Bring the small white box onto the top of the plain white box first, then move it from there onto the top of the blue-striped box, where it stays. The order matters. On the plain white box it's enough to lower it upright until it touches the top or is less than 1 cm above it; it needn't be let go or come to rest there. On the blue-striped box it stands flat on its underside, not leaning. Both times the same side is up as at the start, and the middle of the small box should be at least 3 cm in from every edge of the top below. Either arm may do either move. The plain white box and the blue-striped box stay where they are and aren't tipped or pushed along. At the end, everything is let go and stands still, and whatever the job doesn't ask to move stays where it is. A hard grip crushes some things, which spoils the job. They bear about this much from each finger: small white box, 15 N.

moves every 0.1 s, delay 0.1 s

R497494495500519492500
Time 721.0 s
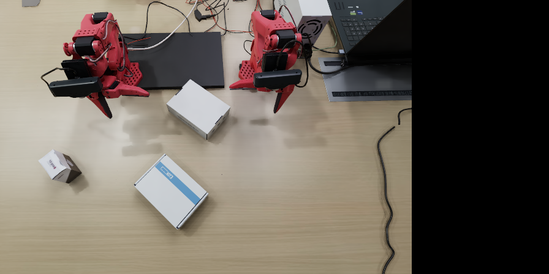C569 R450615306503589455401509511116 L543614309504588454600495499116

R493489490500539483500
R491487488500544481492
R490488488499544481492
R490489487498544481490
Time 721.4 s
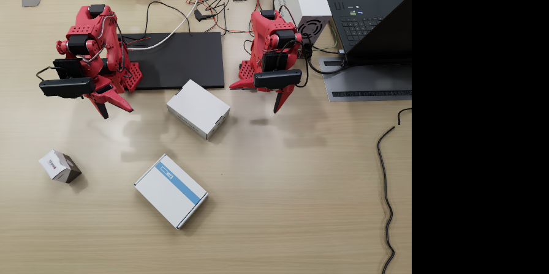C569 R448610301499589454430532564110 L543614309504588454600495499116

R490490486498544480494
R489491485498544480492
R489492485497544480495
R488494485497544480492
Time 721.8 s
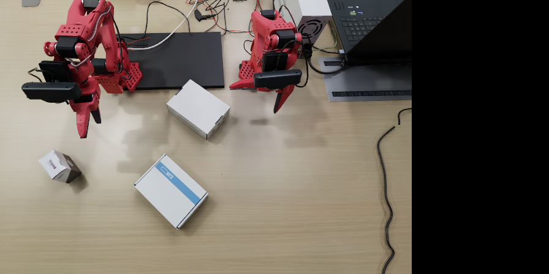C569 R444606295495588453496546589101 L543614309504588454600495499116

R488495484497543480494
R488497483496543480492
R487498483496544479495
R487500484496544479500
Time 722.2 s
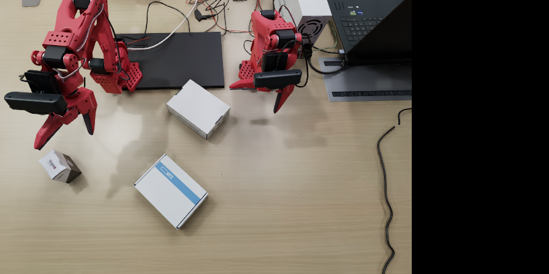C569 R439605288492588454564540566093 L543614309504588454600495499116

R487500483495544479500
R487500483494544479500
R487501483494544479500
R486502483494544479500
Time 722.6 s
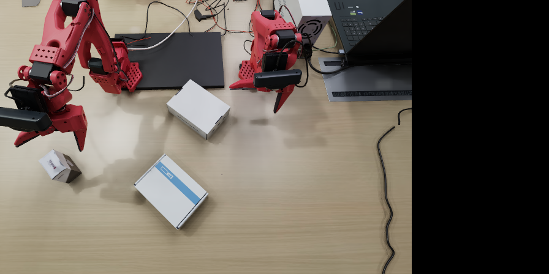C569 R434605280490588453599515507092 L543614309504588454600495499116

R486503483494544478500
R487504484493543479500
R488504485493541480500
R493502492496523489500
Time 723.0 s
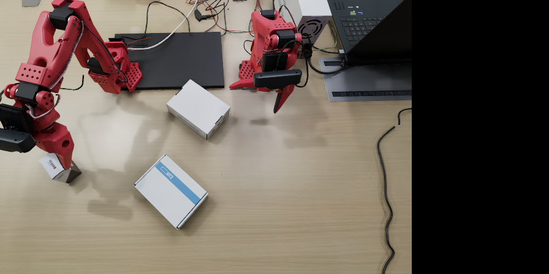C569 R429607273488587452582482446092 L543614309504588454600495499116

R497500497498505498500
hold
hold
hold
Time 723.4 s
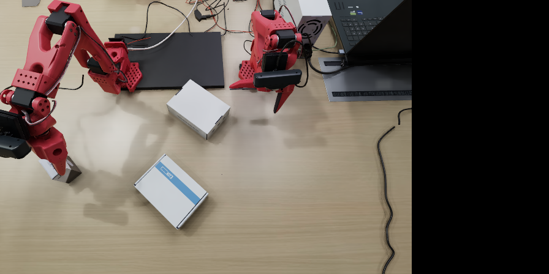C569 R428607272487586451579479443092 L543614309504588454600495499116

R495508499500502500500
R491517497501503500500
R491518498501503499500
R493515499501503499500
R495512500
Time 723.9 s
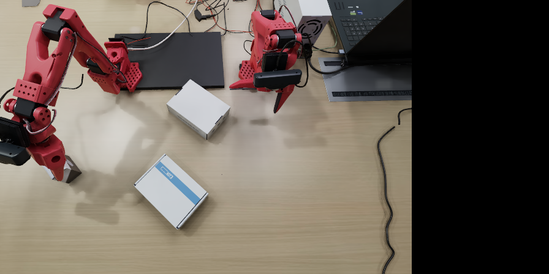C569 R424612270485586451577479440092 L543614309504588454600495499116

R496509500501502500500
R498505501501501499495
R500503501501501500495
R500502501500501500492
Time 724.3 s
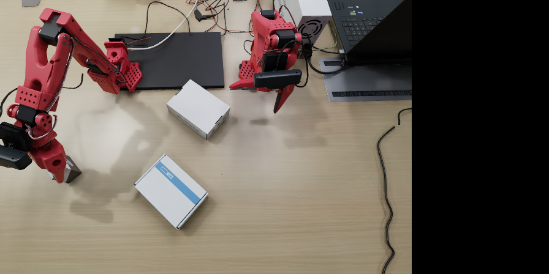C569 R423614270484586451576479439089 L543614309504588454600495499116

R500502501500500500492
R500502502501500500492
R500502502501501499492
R500501501501501499492
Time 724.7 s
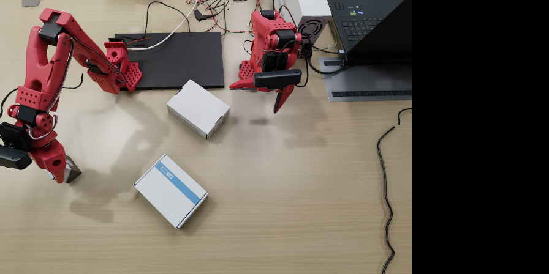C569 R423614270484585451576479439079 L543614309504588454600495499116

R500501501501500500492
R500500501500500500492
R500500500500500500492
R500500500500500500492
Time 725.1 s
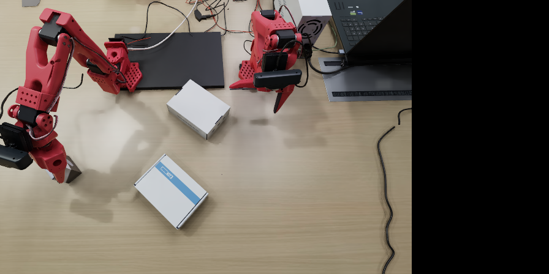C569 R423615270484586451576479439068 L543614309504588454600495499116

R500499500500500500492
R500500500500500500492
R500500499500500500492
R500499500500500500492
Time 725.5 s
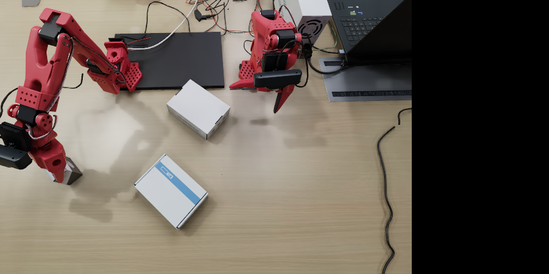C569 R423615270484586451576479438059 L543614309504588454600495499116

R501500500500500500492
R500500500500500500492
R500500500500500500495
R500500500500500500495
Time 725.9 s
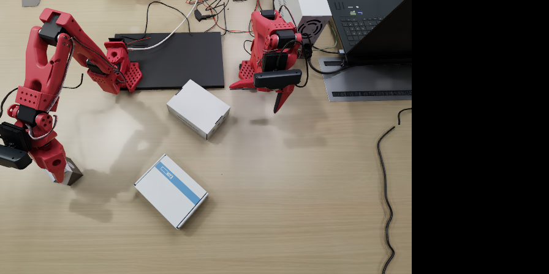C569 R423615270484586451576479438057 L543614309504588454600495499116

R500489499499500500506
R500480500
R500466500
R499454498
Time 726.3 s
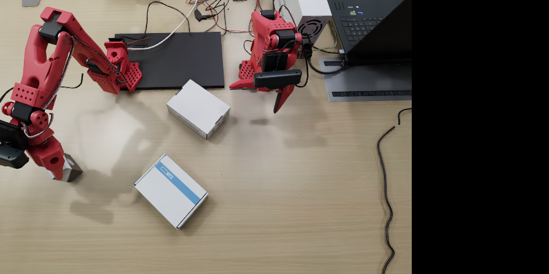C569 R423609271485588455575481437057 L543614309504588454600495499116

R499470497497500501500
R499490497
R500497499
R500498500
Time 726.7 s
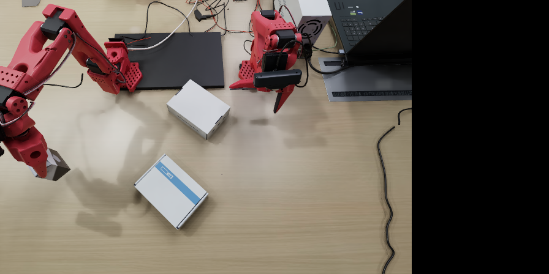C569 R423601271484587453575480438057 L543614309504588454600495499116

hold
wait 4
R511494506500496500500
R522489511500492500500
R537492519500486500500
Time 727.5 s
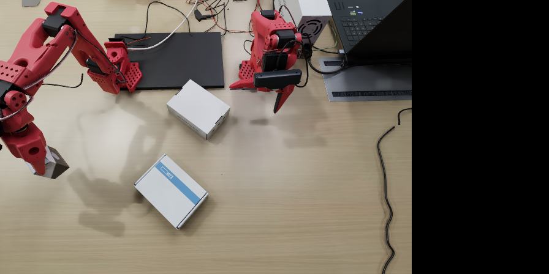C569 R426598272486586451578479441057 L543614309504588454600495499116

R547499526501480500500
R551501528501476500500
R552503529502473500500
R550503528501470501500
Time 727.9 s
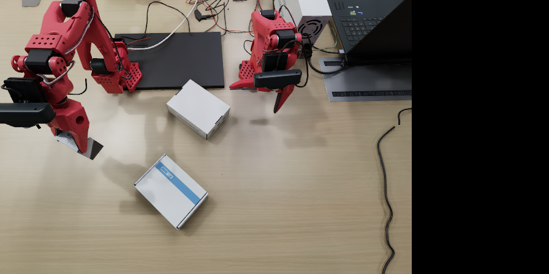C569 R448597283503586449593479471057 L543614309504588454600495499116

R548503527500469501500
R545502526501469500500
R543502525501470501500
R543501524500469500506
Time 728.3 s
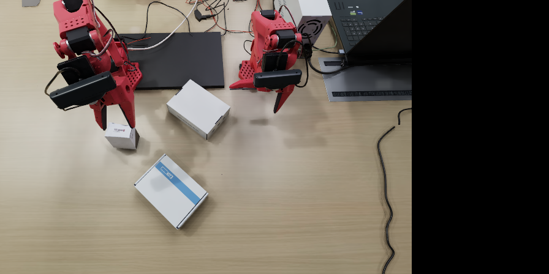C569 R469597294525586455597480516053 L543614309504588454600495499116

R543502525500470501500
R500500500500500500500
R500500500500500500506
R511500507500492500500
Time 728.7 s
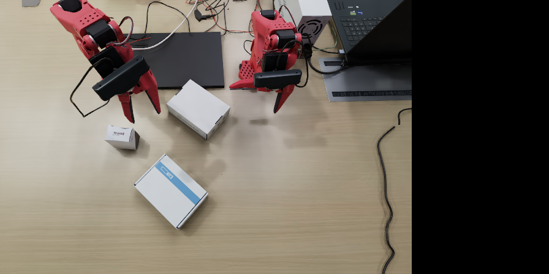C569 R477597299533586461592480533049 L543614309504588454600495499116

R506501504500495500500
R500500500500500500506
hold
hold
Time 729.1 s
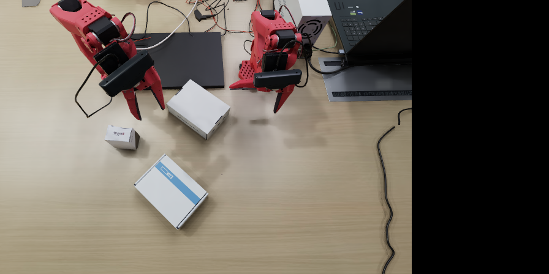C569 R479597301535586463590480539045 L543614309504588454600495499116

R501500499500500500506
hold
hold
R500501500500500500506
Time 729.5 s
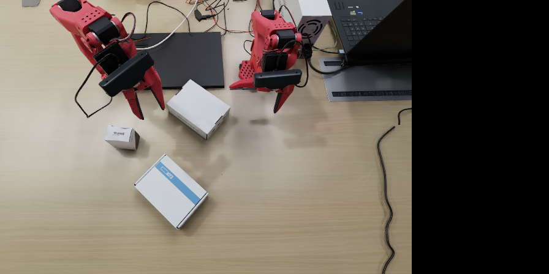C569 R479597301535586463590480539042 L543614309504588454600495499116

hold
hold
R500500500500500500506
hold
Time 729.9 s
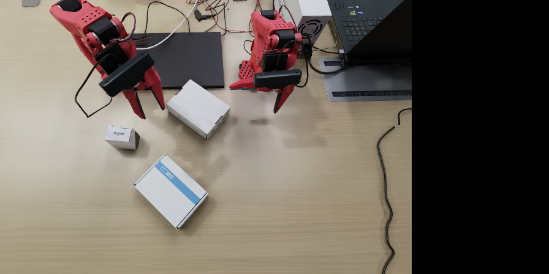C569 R479597301535586463590480539038 L543614309504588454600495499116

hold
R500501500500500500506
hold
hold
